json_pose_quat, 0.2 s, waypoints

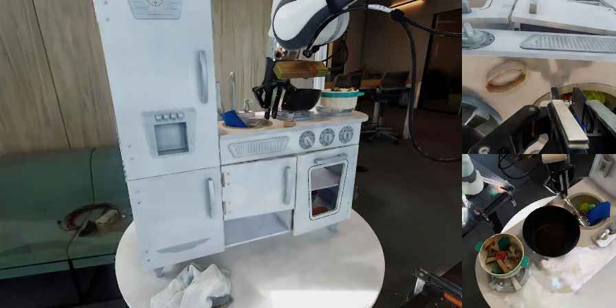R 608 85 40, 33 -4 -94, 13 99 0, 20. Camera -15 543 176, 84 -43 -32, -47 -88 -4
{"arm": {"position": [0.608, 0.085, 0.040], "rotation": [0.166, 0.064, 0.984, -0.012], "gripper": 0.020}}

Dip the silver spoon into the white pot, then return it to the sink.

{"arm": {"position": [0.595, 0.087, 0.088], "rotation": [0.164, 0.063, 0.984, -0.011], "gripper": 0.000}}
